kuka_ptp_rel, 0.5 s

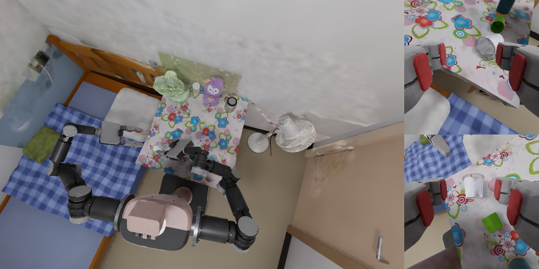R joints -44 108 -154 89 40 -78 -152, 374 135 164, 7 67 -73, 82 -47 -34, 93. L joints -119 -36 112 -89 -102 81 56, 419 321 125, 13 -73 -67, -95 -28 11, 95. Camera 222 -163 1338, 24 4 -97, 17 -99 0

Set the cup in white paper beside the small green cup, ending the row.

R: GRIP(92.9)
L: GRIP(93.6)
